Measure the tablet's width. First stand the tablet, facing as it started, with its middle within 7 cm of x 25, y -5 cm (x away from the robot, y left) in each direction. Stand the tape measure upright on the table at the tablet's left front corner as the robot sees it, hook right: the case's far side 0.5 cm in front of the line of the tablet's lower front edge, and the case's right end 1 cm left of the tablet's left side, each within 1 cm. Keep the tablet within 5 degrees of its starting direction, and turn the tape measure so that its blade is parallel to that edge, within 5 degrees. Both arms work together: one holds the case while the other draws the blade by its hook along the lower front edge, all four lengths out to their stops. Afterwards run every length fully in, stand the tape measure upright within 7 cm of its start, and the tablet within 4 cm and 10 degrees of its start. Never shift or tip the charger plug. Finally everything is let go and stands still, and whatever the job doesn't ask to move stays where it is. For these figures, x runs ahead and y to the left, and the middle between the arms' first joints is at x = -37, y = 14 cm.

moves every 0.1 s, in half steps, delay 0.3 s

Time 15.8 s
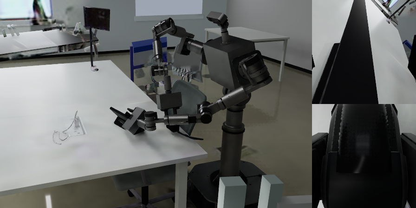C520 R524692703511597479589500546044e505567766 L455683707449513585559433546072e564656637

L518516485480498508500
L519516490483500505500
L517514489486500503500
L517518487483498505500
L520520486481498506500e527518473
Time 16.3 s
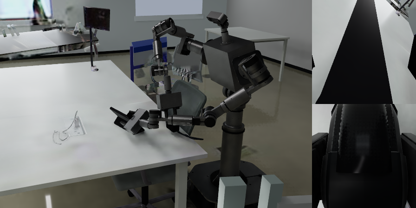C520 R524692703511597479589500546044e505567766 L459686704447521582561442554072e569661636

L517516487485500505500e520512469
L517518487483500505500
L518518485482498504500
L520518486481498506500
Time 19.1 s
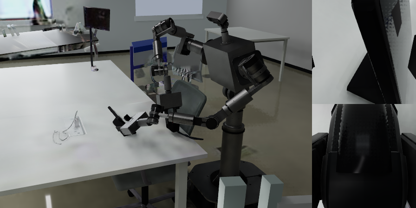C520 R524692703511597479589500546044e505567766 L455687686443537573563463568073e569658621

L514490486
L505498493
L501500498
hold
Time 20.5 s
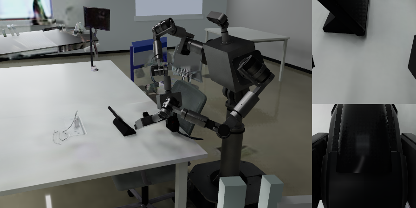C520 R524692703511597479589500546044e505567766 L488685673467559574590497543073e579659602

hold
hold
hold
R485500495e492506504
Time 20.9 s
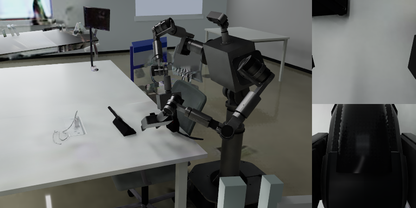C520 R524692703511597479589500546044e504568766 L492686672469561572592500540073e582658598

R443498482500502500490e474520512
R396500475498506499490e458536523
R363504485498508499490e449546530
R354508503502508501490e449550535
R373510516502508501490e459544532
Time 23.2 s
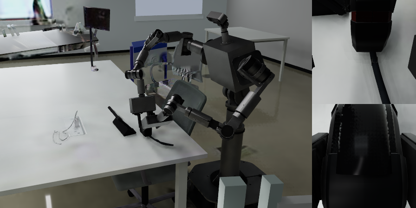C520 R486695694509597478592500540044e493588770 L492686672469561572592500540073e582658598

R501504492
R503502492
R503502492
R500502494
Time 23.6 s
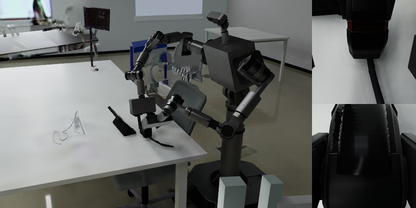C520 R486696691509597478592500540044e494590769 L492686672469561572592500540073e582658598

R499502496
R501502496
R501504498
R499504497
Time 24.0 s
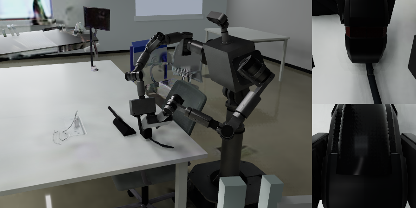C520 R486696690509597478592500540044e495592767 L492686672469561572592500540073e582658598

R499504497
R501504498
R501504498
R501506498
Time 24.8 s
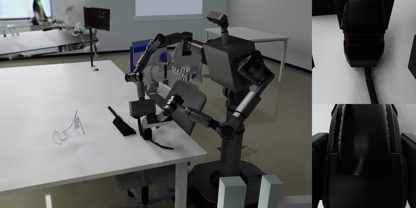C520 R486698689509597478592500540044e496594766 L492686672469561572592500540073e582658598

hold
R500500500500500500522
R498500499500500500522
R500500500500502500506
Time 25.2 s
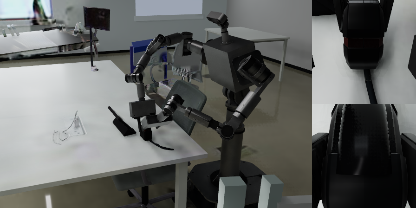C520 R486699689509597478592500540044e496595766 L492686672469561572592500540073e582658598

hold
Re496510505
Re497510503
R501500496
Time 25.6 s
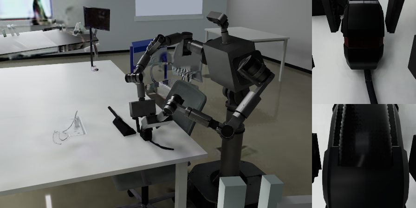C520 R486698688509597478592500539066e496595766 L492686672469561572592500540073e582658598

hold
hold
hold
hold
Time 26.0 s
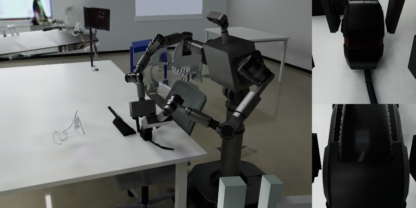C520 R486698688509597477592500539066e496596766 L492686672469561572592500540073e582658598

R484498533508498503500e490486511
R457496595519498507500e471456534
R453494606520500509500e469450540
R475494553509502505500e484476520
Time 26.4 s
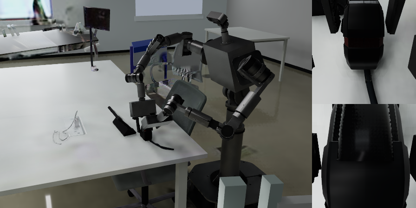C520 R486698690509598480591500541066e495594768 L492686672469561572592500540073e582658598

R493498508
hold
hold
hold
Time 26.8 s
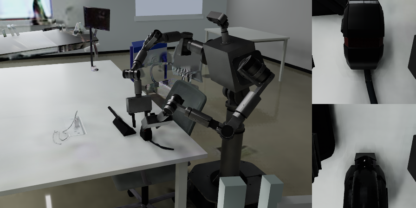C520 R479698704505599489592500540066e491588772 L492686672469561572592500540073e582658598

hold
R501502498500500500467 L497510508
R503506497500500500467 L495520513
R504508495500500500491 L495522515
R504506495 L495522515
R504506495 L496522516
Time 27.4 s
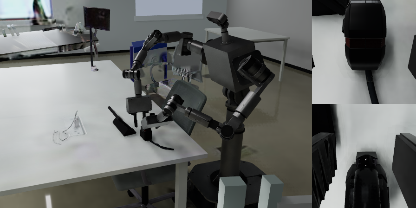C520 R479698704505599488592500540035e491589772 L491688673468561572592500540073e581658599

R504508495 L496522516
R503506497 L496518511
R501510496 L495516513500500500489
R502514494 L493518519500500500489
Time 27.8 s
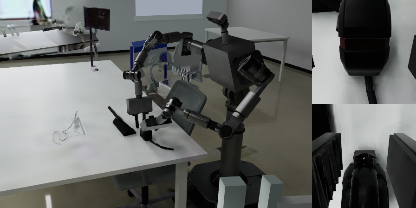C520 R480699703505599488592500540033e492590771 L490692676468561572592500540073e581660602

R504516495 L493518521
R505516493 L491518518
R505516493 L493518519
R504516495 L493518521
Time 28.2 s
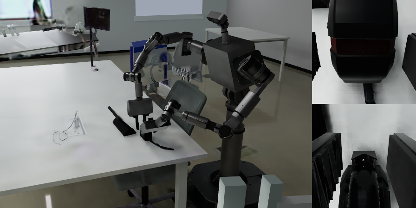C520 R480702702505599488592500539033e493593770 L489697679468562572592500540063e580661605

R501512496 L495512515
R501512498 L498504506500500500476
R500514500 L500500500500500500476
R500510500500498500478 L500500500500500500492
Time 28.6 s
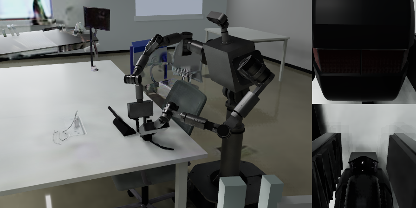C520 R480705701505599488592500539033e494596769 L488701683469562572592500540063e579661608

R501502498500498500478 L500500500500500500493
R500500500500500500491 L500500500500500500493
R500500500500500500491
R500500500500500500491
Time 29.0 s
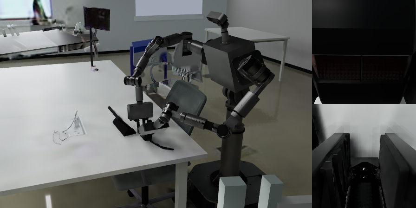C520 R480707701505599488592500540021e494597769 L487701683468562572591500540046e579661608

R496500511
R491500520
R489500524
R489500526
R488498528
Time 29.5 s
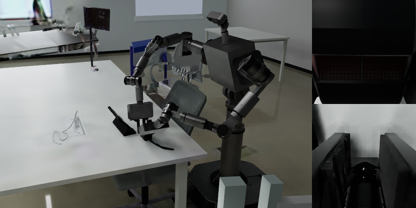C520 R480707702505599488592501540021e493596770 L488701683468562572592500540046e579661608

R488500528
R487500525
R491500518
R491500518
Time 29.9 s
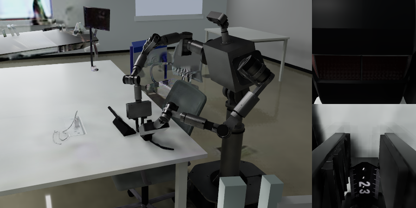C520 R478707708505599488592501540021e490594774 L488701683469562572592500540046e579661608

R489500524
R489498526
R489500526
R488500528
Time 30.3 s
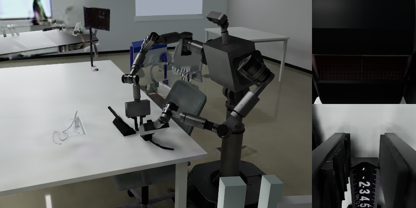C520 R476707712505599488592501540021e487592777 L488701683469562572592500540046e579661608

R489500526
R489498526
R491500518
R491500518
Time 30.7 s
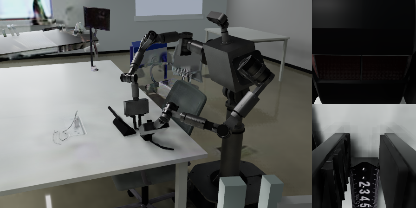C520 R473707717505599488592501540021e485590781 L488701683469562572592500540046e579661608

R489500524
R486500527
R489500526
R489500526
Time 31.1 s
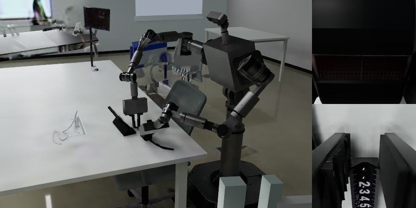C520 R471707722505599488592501540021e483588785 L488701683469562572592500540046e579661608

R489500526
R489500526
R493500519
R491500520
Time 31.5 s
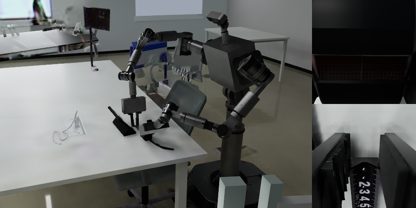C520 R469707727505599488592501540021e481587789 L488701683469562572592500540046e579661608

R489500524
R489500526
R489500526
R488500528
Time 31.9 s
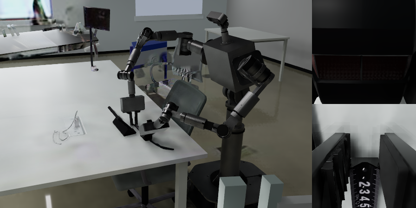C520 R467707732505599488592501540021e479586793 L488701683469562572592500540046e579661608

R488500528
R489500526
R491500518
R491500518
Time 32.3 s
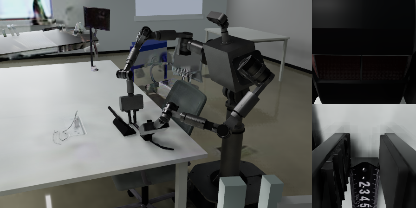C520 R464707738505599488592501540021e478585797 L488701683469562572592500540046e579661608

R489500524
R488500528
R489500526
R489500526
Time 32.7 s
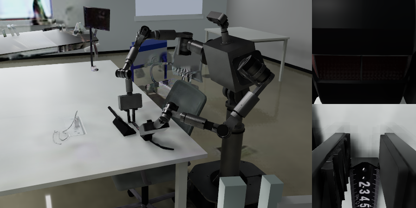C520 R462707742505599488592500540021e477585800 L488701683469562572592500540046e579661608

R489500526
R489500524
R491500518
R492500516
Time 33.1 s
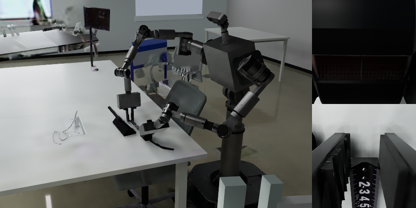C520 R460707748505599488592500540021e476584805 L488701683469562572592500540046e579661608

R491500518
R492500516
R495500515
R495500515
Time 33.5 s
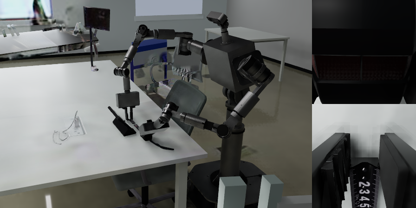C520 R458707751505599488592500540021e475583808 L488701683469562572592500540046e579661608

R493500513
R494500511
R496500511
R497500509
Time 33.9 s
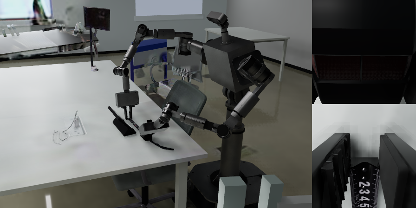C520 R457707754505599488592500540021e475583810 L488701683469562572592500540046e579661608

R497500509
R497500508
R495500507
R496500505
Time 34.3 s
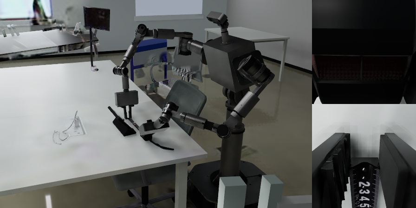C520 R456707756505599488592501540021e475583812 L488701683469562572592500540046e579661608

R498500506
R498500506
R498500506
R498500506
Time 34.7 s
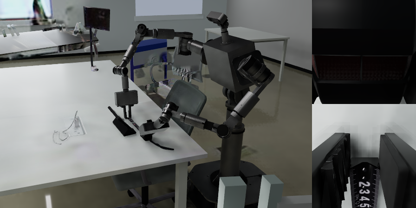C520 R456707758505599488592500540021e475583813 L488701683469562572592500540046e579661608

R499500504
R499502504
R496500505
R496500505
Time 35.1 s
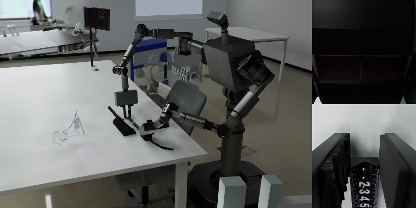C520 R455706758505599488592501540021e474583813 L488701683469562572592500540046e579661608

R498500506
R498500506
R498500506
hold
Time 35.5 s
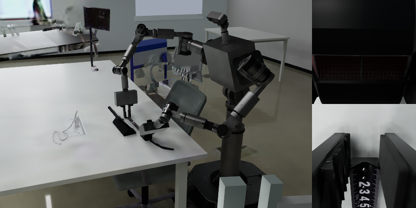C520 R455707759505599488592500540021e474583814 L488701683469562572592500540046e579661608

hold
hold
hold
hold
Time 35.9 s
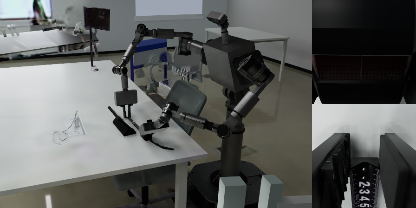C520 R455707760505599488592500540021e474583814 L488701683468561572592500540046e579661608

R506500489
R510502478
R509500476
R511500474
R512500472
R511500474
R511500474
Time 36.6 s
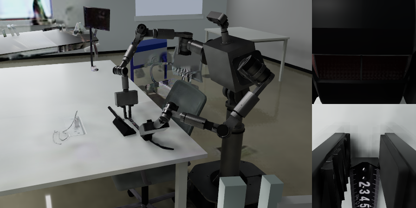C520 R456707756505599488592500540021e475583811 L488701683468561572592500540046e579661608

R511500474
R511500474
R511500474
R511500474
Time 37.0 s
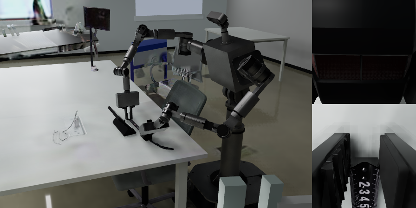C520 R459707751505599489592500540021e475584807 L488701683468561572592500540046e579661608

R512500472
R511500474
R513500475
R511500474
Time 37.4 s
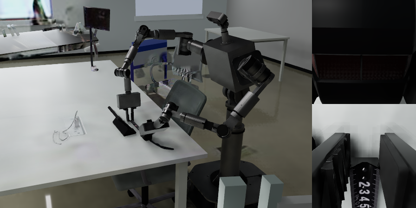C520 R461707745505599489592500540021e476584802 L488701683468561572592500540046e579661608

R511500474
R511500474
R512500472
R512500472
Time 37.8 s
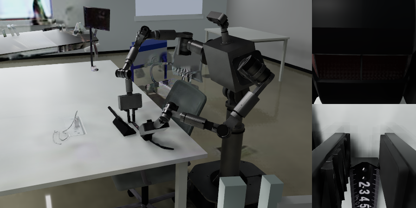C520 R463707740505599489592500540021e478585798 L488701683468561572592500540046e579661608

R512500472
R511500474
R513500475
R513500475
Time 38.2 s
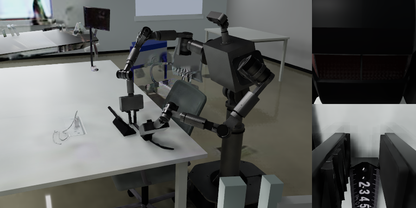C520 R466707734505599489592500540021e479586794 L488701683468561572592500540046e579661608

R511500474
R511500474
R512500472
R512500472
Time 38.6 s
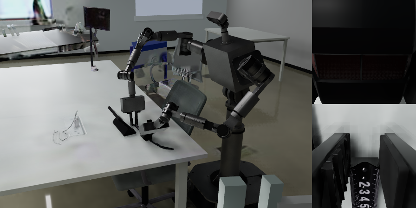C520 R468707729505599489592500540021e481587790 L488701683468561572592500540046e579661608

R511500474
R511500474
R513500475
R511500474
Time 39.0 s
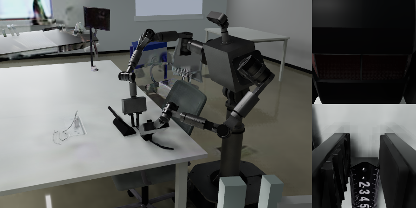C520 R471707723505599489592500540021e483588785 L488701683468561572592500540046e579661608

R511500474
R514500473
R512500472
R511500474
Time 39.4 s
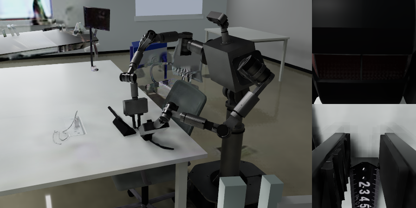C520 R473707718505599489592500540021e485590781 L488701683468561572592500540046e579661608

R511500474
R511500474
R514500473
R514500473
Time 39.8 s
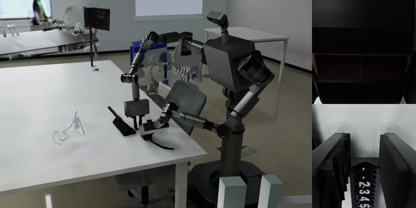C520 R475707713505599489591500540021e487592777 L488701683468561572592500540046e579661608

R513500475
R511500474
R512500472
R513500475
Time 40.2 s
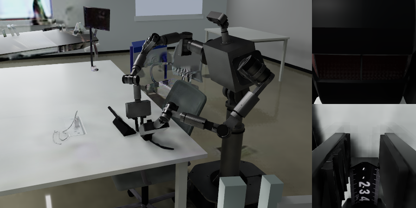C520 R478707707505599489592500540021e490594773 L488701683468561572592500540046e579661608

R513502477
R509500482
R507500486
R502500494
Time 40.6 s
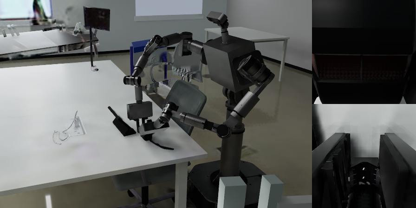C520 R480707702505599489592500540021e493596770 L488701683468561572592500540046e579661608

hold
R501500498500500500514
R501500498500500500509
hold
